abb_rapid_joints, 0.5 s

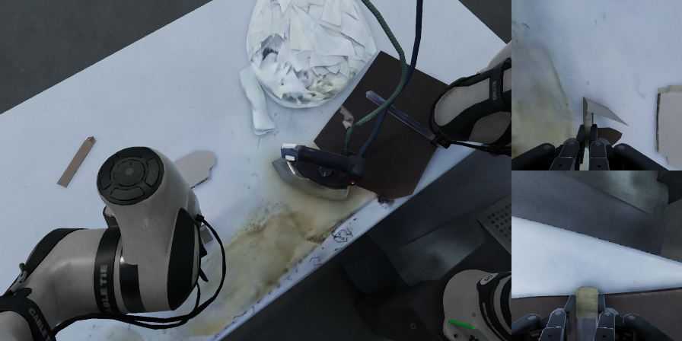R joints -11 10 -18 -160 15 169 120, 316 -506 16, 0 0 -100, -28 96 0, 27. L joints 8 9 -33 -139 7 146 -116, 437 90 105, -1 -1 -100, 99 -10 -1, 9. Camera 270 55 813, 27 -18 -95, -57 -82 0
T_ROB_R: MoveAbsJ [-11.0,9.9,-17.5,-159.7,15.4,169.1,120.1], vmax, fine, tool0;
T_ROB_R: g_MoveTo 27.0;
T_ROB_L: MoveAbsJ [8.1,8.9,-33.4,-139.4,7.5,146.3,-115.7], vmax, fine, tool0;
T_ROB_L: g_MoveTo 8.9;

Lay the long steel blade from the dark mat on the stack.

T_ROB_R: g_MoveTo 0.3;
T_ROB_L: MoveAbsJ [2.5,19.2,-29.8,-131.2,17.4,146.8,-125.4], vmax, fine, tool0;
T_ROB_L: g_MoveTo 0.0;
